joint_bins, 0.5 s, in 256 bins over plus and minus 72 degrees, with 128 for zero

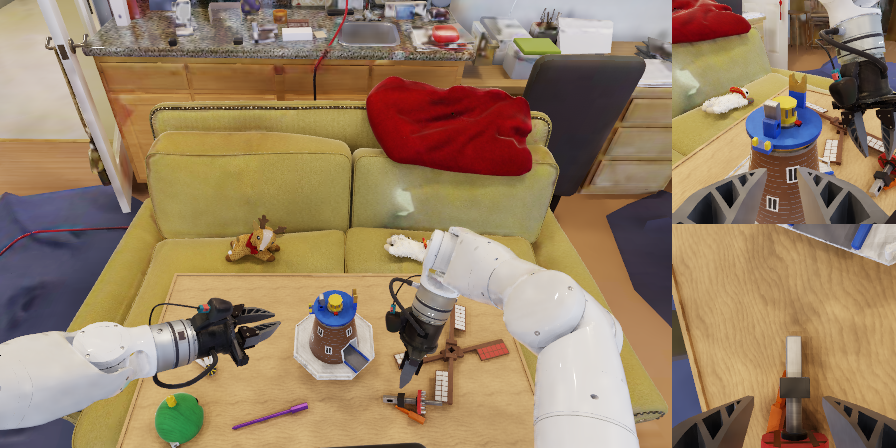R joints 3 -70 -54 -46 70 24 78, 431 -172 98, -38 28 -88, 84 -30 -46, 43. L joints -31 -28 69 -104 -86 -26 -24, 471 106 261, 45 -83 -34, -88 -47 0, 17. Camera -36 18 979, 73 -5 -68, -5 -100 2

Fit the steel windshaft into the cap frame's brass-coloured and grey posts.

124 121 125 135 125 130 132 127 128 128 128 128 128 128 128 49
